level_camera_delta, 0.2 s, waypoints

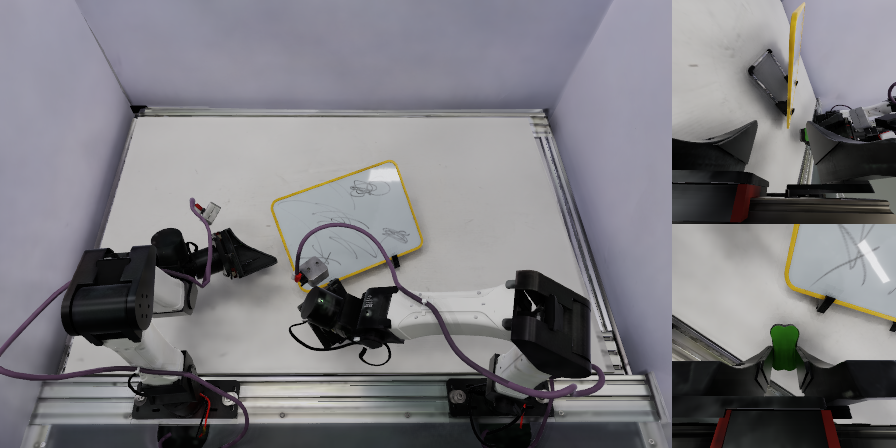R -9 899 302, -35 82 45, 77 -2 64, 32. L -148 874 435, 87 13 47, 35 -84 -41, 78. Camera 951, 0 86 51, 100 0 0

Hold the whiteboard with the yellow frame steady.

R502469539512506507468 L512496506499514495499
